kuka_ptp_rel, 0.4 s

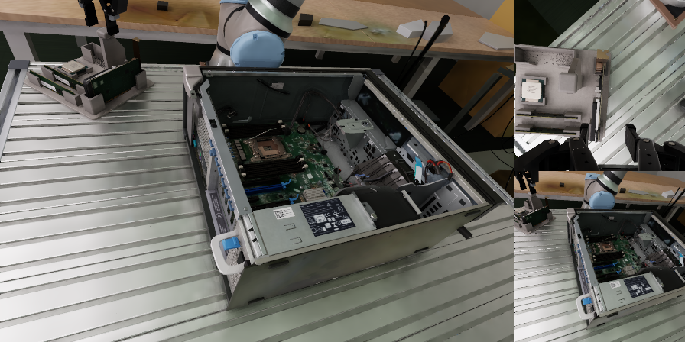R joints -5 -111 128 -105 -90 -53, 106 -327 191, 0 0 -100, 68 73 0, 45. Camera 747 -278 470, -58 36 -73, 32 93 20

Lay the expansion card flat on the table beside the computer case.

PTP_REL {A1 0.16, A2 0.40, A3 0.12, A4 -0.15, A5 -0.11, A6 0.19}
GRIP(45.0)
